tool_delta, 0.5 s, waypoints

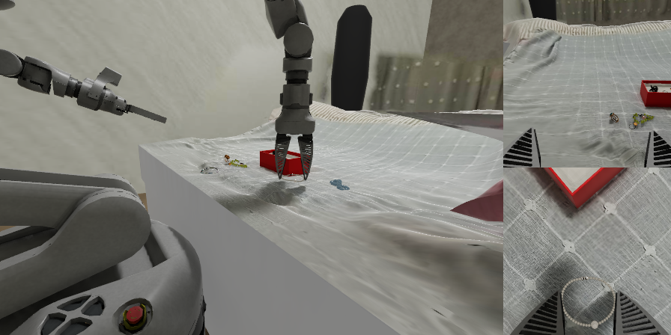R 115 183 656, 0 100 0, 98 0 -18, 60. L -336 41 893, 76 38 53, 56 4 -82, 119. Camera 221, 0 24 97, 100 0 0

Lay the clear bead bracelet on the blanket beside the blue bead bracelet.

R528523494494507500496 L512511547492492504434
